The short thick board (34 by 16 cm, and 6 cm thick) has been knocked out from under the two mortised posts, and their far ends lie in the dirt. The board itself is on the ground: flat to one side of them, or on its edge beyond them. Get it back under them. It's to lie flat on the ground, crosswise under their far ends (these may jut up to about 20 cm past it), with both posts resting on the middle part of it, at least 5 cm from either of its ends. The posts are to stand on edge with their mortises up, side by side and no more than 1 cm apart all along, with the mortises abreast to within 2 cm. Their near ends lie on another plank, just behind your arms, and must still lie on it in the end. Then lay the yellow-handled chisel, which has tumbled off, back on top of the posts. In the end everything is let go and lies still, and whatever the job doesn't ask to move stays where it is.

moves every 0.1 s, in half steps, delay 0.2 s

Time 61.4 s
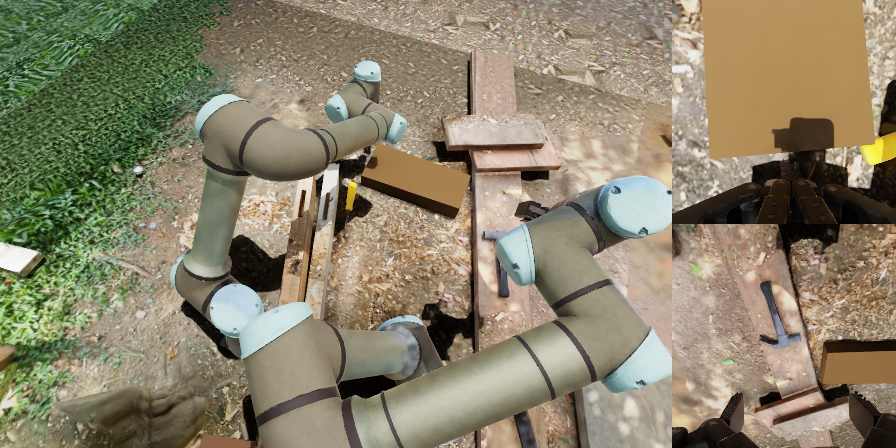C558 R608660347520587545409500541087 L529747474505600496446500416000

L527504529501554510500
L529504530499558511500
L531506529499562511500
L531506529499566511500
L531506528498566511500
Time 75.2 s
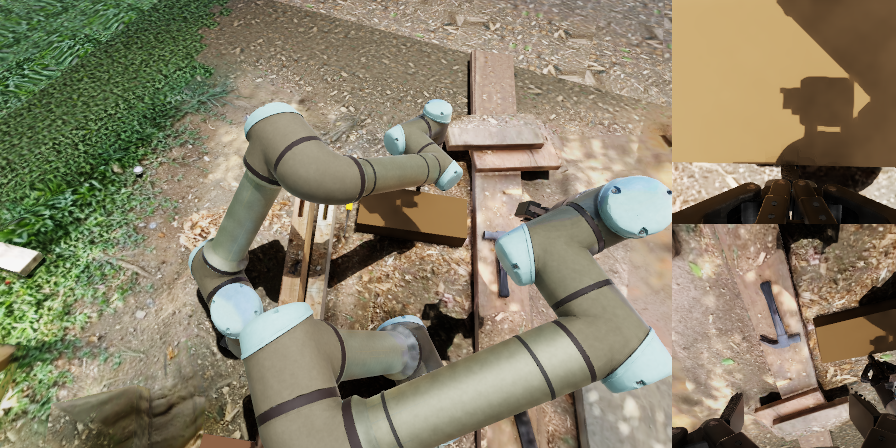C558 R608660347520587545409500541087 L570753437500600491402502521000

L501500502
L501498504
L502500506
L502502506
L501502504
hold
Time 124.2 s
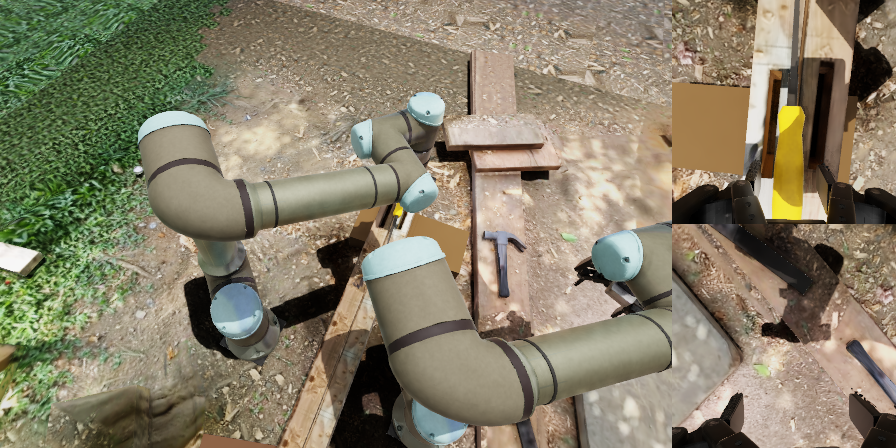C558 R647702323500600500435500576087 L548710400499600500405499532050

L500462500
L503462501
L503468501
L500482500
L500492500
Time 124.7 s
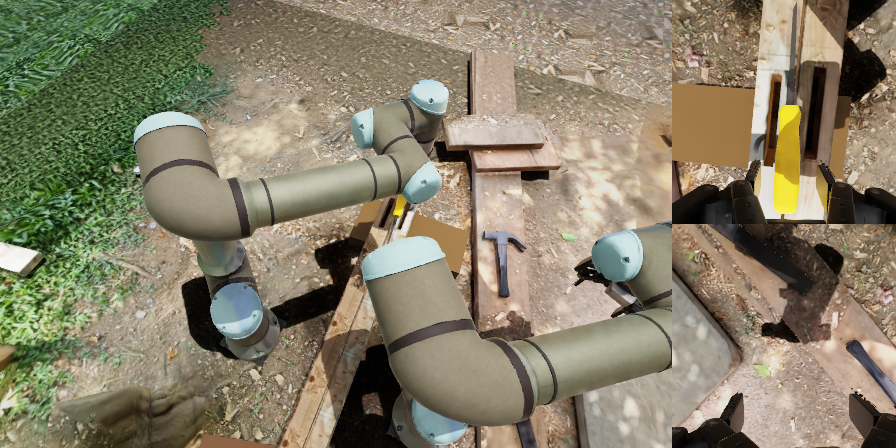C558 R647702323500600500435500576087 L548703400499600500405499532050

hold
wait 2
L469460515
L404394535
L374368539
L415414523
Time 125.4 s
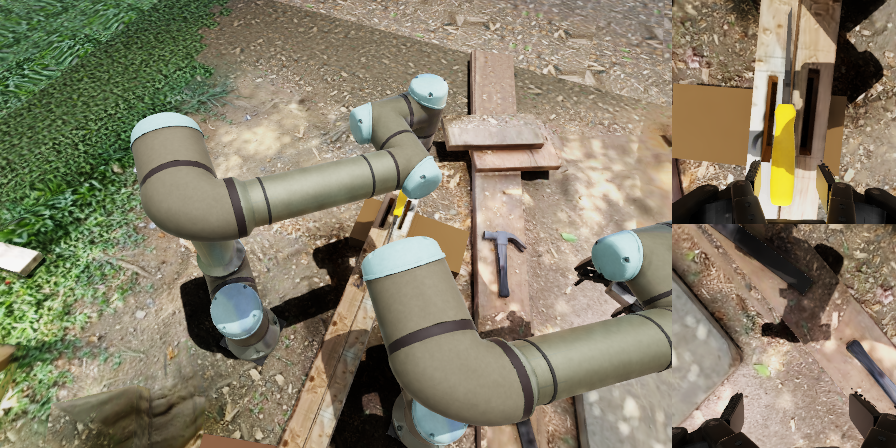C558 R647702323500600500435500576087 L544698401499600500405499532050

L474474505
hold
hold
hold
hold
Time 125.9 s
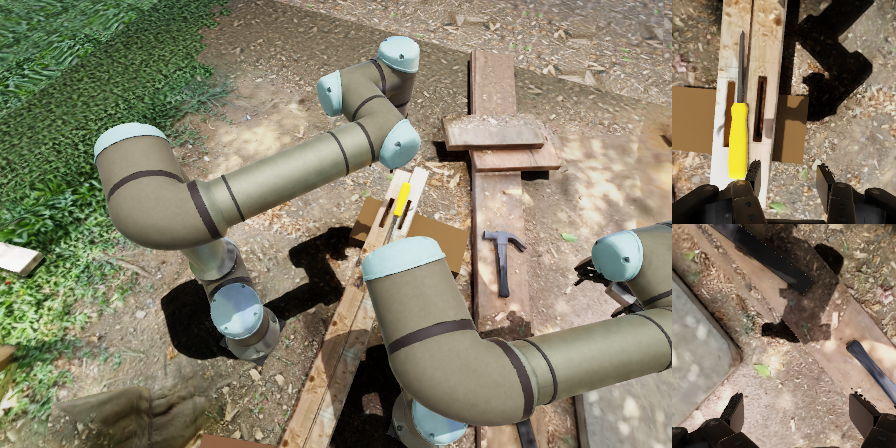C558 R647702323500600500435500576087 L531684405499600500405499532050

hold
hold
hold
hold
hold
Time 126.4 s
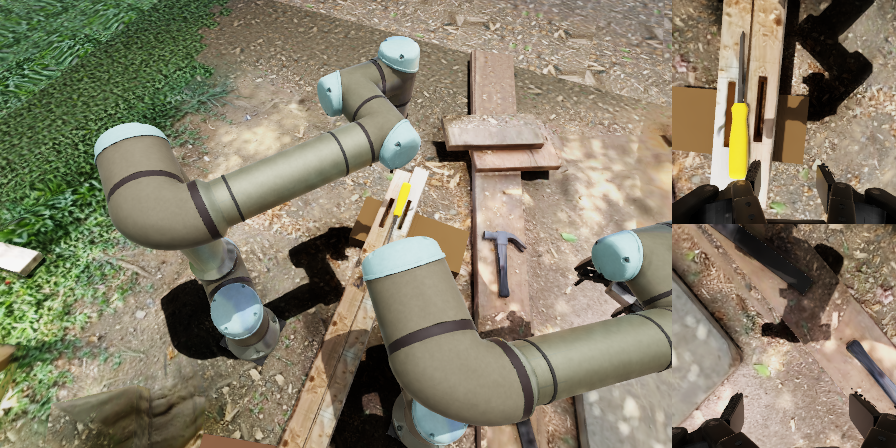C558 R647702323500600500435500576087 L531684405499600500405500532050

hold
hold
hold
hold
hold
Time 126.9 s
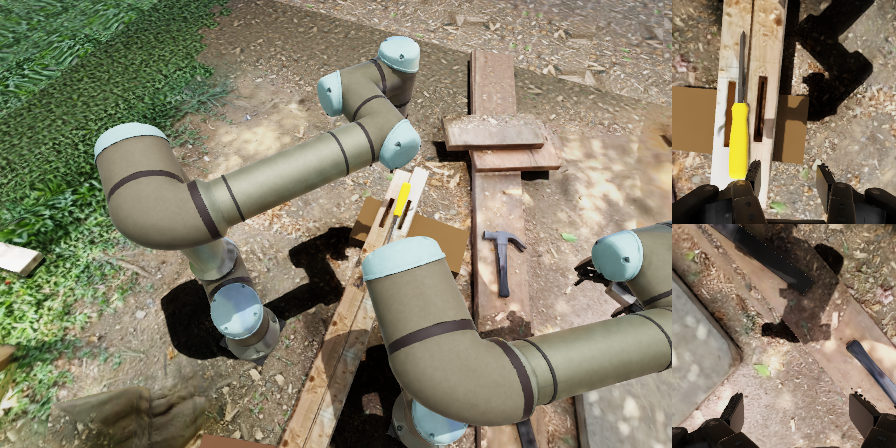C558 R647702323500600500435500576087 L531684405499600500405500532050

done
